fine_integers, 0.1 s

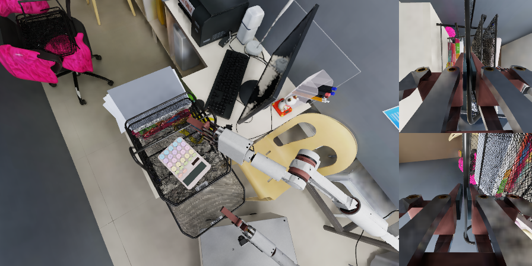R 721 309 303, 65 70 -29, -28 -13 -95, 6. L 429 207 127, 71 71 0, -1 0 100, 4. Base. Head 20 38. Camera 536 353 796, 29 -12 -95, -11 -99 9
72097,30937,30314,-17158,7896,-4280,640,42943,20695,12742,7157,17591,17575,435,0,0,0,3504,6634

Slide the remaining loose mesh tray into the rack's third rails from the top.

72086,30926,30317,-17169,7898,-4279,0,43910,21237,12812,7163,17525,17612,0,16,1,2,3484,6614
